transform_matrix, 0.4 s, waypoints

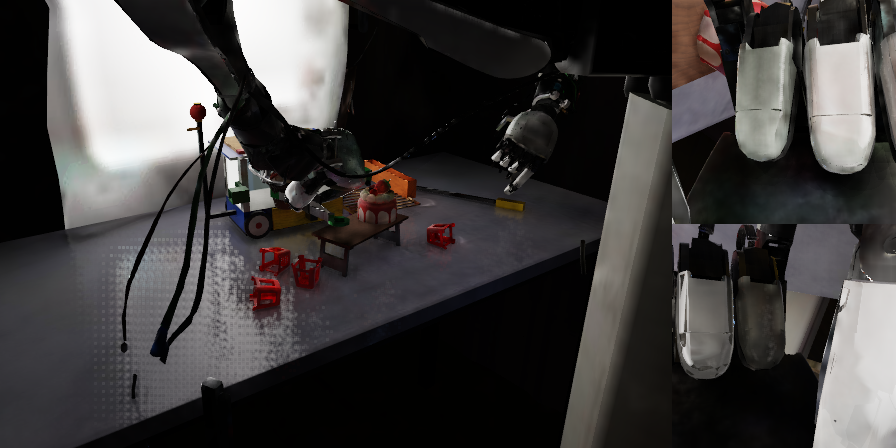R 338 -353 55, -5 -17 -98, 33 -93 14, 33, tips 41 100 68, 43 40 74, 27 74 5, 41 73 -7, 56 69 -19. L 416 97 95, 25 -1 -97, -2 -100 0, 22, tips 35 -96 72, 36 -48 76, 19 -74 13, 33 -75 -3, 47 -74 -14. Camera -288 583 412, 73 -56 -38, -61 -79 0
right matrix: 0.941 0.333 -0.054 0.338 0.320 -0.932 -0.168 -0.353 -0.106 0.141 -0.984 0.055; gripper: 0.033; thumb: 0.041 0.100 0.068; index: 0.043 0.040 0.074; middle: 0.027 0.074 0.005; ring: 0.041 0.073 -0.007; little: 0.056 0.069 -0.019
left matrix: 0.969 -0.025 0.247 0.416 -0.023 -1.000 -0.009 0.097 0.247 0.003 -0.969 0.095; gripper: 0.022; thumb: 0.035 -0.096 0.072; index: 0.036 -0.048 0.076; middle: 0.019 -0.074 0.013; ring: 0.033 -0.075 -0.003; little: 0.047 -0.074 -0.014

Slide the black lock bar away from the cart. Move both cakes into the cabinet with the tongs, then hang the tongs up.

right matrix: 0.941 0.333 -0.053 0.338 0.321 -0.932 -0.169 -0.353 -0.106 0.142 -0.984 0.055; gripper: 0.039; thumb: 0.041 0.099 0.068; index: 0.043 0.041 0.074
left matrix: 0.967 -0.024 0.255 0.456 -0.022 -1.000 -0.012 0.094 0.256 0.006 -0.967 0.095; gripper: 0.017; thumb: 0.035 -0.097 0.073; index: 0.036 -0.047 0.076
